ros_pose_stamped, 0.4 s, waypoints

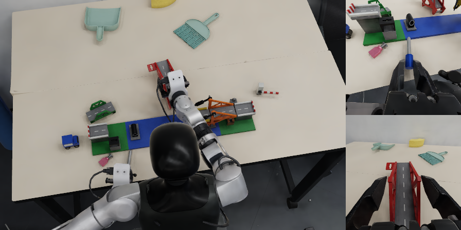R 486 -19 84, 94 22 -27, 23 -97 -1, 67. L 173 144 29, 84 -14 -53, -17 -99 0, 16. Camera -355 48 1332, 48 -5 -87, -10 -100 0
right_pose: {position: {x: 0.4859, y: -0.0190, z: 0.0843}, orientation: {x: -0.793, y: -0.088, z: -0.599, w: 0.073}}
right_gripper: {position: 0.0666}
left_pose: {position: {x: 0.1733, y: 0.1439, z: 0.0294}, orientation: {x: 0.872, y: -0.071, z: 0.483, w: 0.042}}
left_gripper: {position: 0.0155}

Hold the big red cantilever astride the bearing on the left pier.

right_pose: {position: {x: 0.4894, y: -0.0187, z: 0.0820}, orientation: {x: -0.793, y: -0.087, z: -0.598, w: 0.073}}
right_gripper: {position: 0.0668}
left_pose: {position: {x: 0.1736, y: 0.1439, z: 0.0301}, orientation: {x: 0.871, y: -0.071, z: 0.484, w: 0.042}}
left_gripper: {position: 0.0022}
